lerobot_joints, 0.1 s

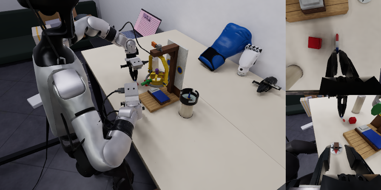R joints -14 -54 31 -34 34 28 24, 215 -28 62, 31 81 -50, 94 -35 1, 36. L joints -95 52 -121 28 -54 -3 -53, 316 148 39, -4 -34 -94, -100 9 2, 6. Camera -11 -546 585, 36 67 -65, 88 -48 -1
{"right_j1.pos": -13.7, "right_j2.pos": -54.4, "right_j3.pos": 31.3, "right_j4.pos": -34.2, "right_j5.pos": 33.9, "right_j6.pos": 28.3, "right_j7.pos": 24.1, "right_grip.pos": 44, "left_j1.pos": -94.9, "left_j2.pos": 51.7, "left_j3.pos": -121.0, "left_j4.pos": 28.2, "left_j5.pos": -53.9, "left_j6.pos": -3.0, "left_j7.pos": -53.0, "left_grip.pos": 8}

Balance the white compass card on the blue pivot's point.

{"right_j1.pos": -14.6, "right_j2.pos": -50.2, "right_j3.pos": 35.4, "right_j4.pos": -30.6, "right_j5.pos": 30.2, "right_j6.pos": 27.1, "right_j7.pos": 22.5, "right_grip.pos": 43, "left_j1.pos": -94.9, "left_j2.pos": 51.7, "left_j3.pos": -121.0, "left_j4.pos": 28.2, "left_j5.pos": -53.9, "left_j6.pos": -3.0, "left_j7.pos": -53.0, "left_grip.pos": 0}
